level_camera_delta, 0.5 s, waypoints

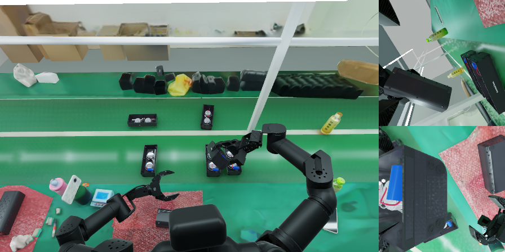R 141 962 574, -61 78 8, -69 -58 43, 93. L -61 1035 460, 95 7 30, -23 -47 85, 108. Camera 1244, -1 77 64, 100 1 0

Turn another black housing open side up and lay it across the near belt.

R566528523519495481459 L485529465485504522501
